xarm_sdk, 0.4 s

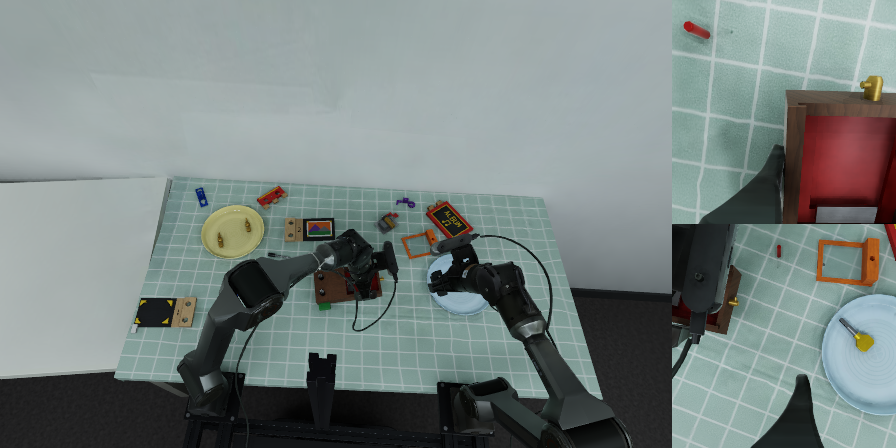R 246 -224 210, 44 13 -89, 38 -93 5, 58. L 284 -49 63, 8 -18 -98, -99 -16 -5, 86. Camera -141 30 1025, 53 1 -85, 6 -100 3
right.set_servo_cartesian([245.5, -224.2, 209.6, 176.8, -27.4, 23.5])
right.set_gripper_position(497)
left.set_servo_cartesian([283.5, -48.8, 63.2, -176.8, -11.2, -81.2])
left.set_gripper_position(732)

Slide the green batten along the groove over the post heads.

right.set_servo_cartesian([239.2, -227.9, 208.8, 176.8, -25.9, 23.2])
right.set_gripper_position(504)
left.set_servo_cartesian([261.2, -39.4, 39.5, -180.6, -1.8, -90.3])
left.set_gripper_position(629)
